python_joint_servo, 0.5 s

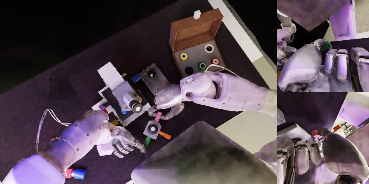R joints 17 -57 52 118 -127 26 19, 272 -72 82, -27 38 -88, -84 -55 2, 13, tips -52 -84 193, -47 -102 193, -28 -76 100, -9 -79 93, 10 -87 83. L joints 105 -15 -59 91 7 40 -18, 195 49 84, -94 -33 -6, 1 15 -99, 20, tips -47 82 195, -47 111 195, -23 75 103, -3 77 97, 16 85 87. Camera 247 38 952, 17 -11 -98, -54 -84 0
right.servo_j([0.299, -1.002, 0.904, 2.057, -2.225, 0.452, 0.330])
right.gripper.move(0.013)
right.move_thumb(-0.052, -0.084, 0.193)
right.move_index(-0.047, -0.102, 0.193)
right.move_middle(-0.028, -0.076, 0.100)
right.move_ring(-0.009, -0.079, 0.093)
right.move_little(0.010, -0.087, 0.083)
left.servo_j([1.825, -0.270, -1.027, 1.596, 0.124, 0.700, -0.321])
left.gripper.move(0.020)
left.move_thumb(-0.047, 0.082, 0.195)
left.move_index(-0.047, 0.111, 0.195)
left.move_middle(-0.023, 0.075, 0.103)
left.move_ring(-0.003, 0.077, 0.097)
left.move_little(0.016, 0.085, 0.087)

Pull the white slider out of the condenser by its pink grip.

right.servo_j([0.304, -1.016, 0.913, 2.041, -2.218, 0.443, 0.355])
right.gripper.move(0.000)
left.servo_j([1.825, -0.270, -1.026, 1.596, 0.126, 0.700, -0.320])
left.gripper.move(0.005)
left.move_thumb(-0.047, 0.081, 0.195)
